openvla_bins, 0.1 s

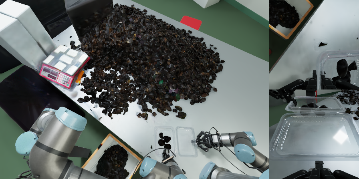R 387 348 930, -76 27 59, 3 -89 45, 1. L 176 396 842, 0 8 100, 1 -100 8, 9. Camera 1018, 0 -45 -89

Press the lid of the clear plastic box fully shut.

130 124 119 128 128 128 1 127 129 130 128 128 128 1
